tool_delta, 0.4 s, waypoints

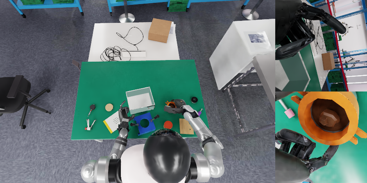R 281 1200 401, -26 97 0, -2 -1 100, 82, tips 36 106 138, 48 173 148, 30 99 79, 7 105 80, -18 110 73. L -77 964 312, 80 -36 48, 54 10 -84, 101, tips 96 -77 130, 95 -173 137, 48 -91 76, 27 -99 79, 11 -103 74. Camera 1287, -2 91 42, 100 2 0

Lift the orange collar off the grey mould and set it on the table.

R502499491501499500455
